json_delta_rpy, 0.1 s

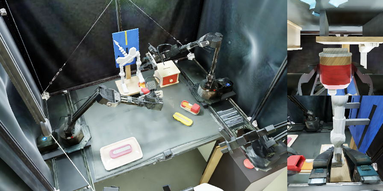R 237 -55 219, 3 98 -20, 100 -3 0, 20. L 91 -40 131, 94 -1 -33, 1 100 0, 49. Camera -826 349 1153, 63 -26 -73, -38 -92 0

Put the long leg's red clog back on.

{"right": {"grip": 0.00}, "left": {"position": {"x": 2.6, "y": -0.7, "z": 0.0}, "grip": 0.49}}
